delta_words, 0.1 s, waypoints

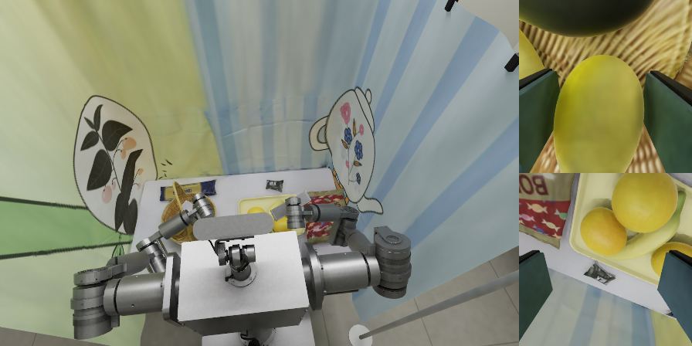R 92 1083 565, 3 92 39, -88 21 -43, 73. L -322 1207 543, -23 97 3, 83 21 -52, 50. Camera 1269, -2 82 57, 100 3 0

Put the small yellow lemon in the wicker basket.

R right 0 tipaway 0 open 1 L right 1 up 2 away 1 tipright 1 open 19
